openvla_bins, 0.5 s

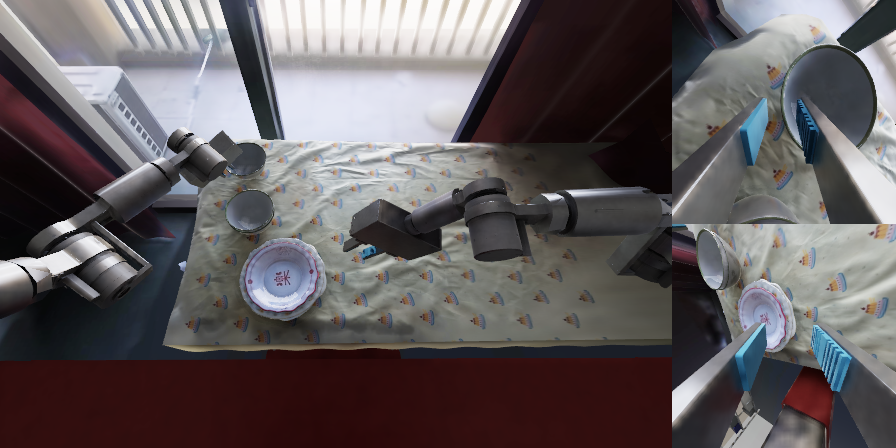R 47 55 627, -50 33 80, 85 36 39, 40. L -321 -159 851, -9 0 100, 72 -69 6, 26. Base. Head 0 62. Camera 767, 1 -47 -89

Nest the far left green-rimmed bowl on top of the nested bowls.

128 128 128 128 128 128 139 126 128 144 128 127 128 72 128 128 128 128 128
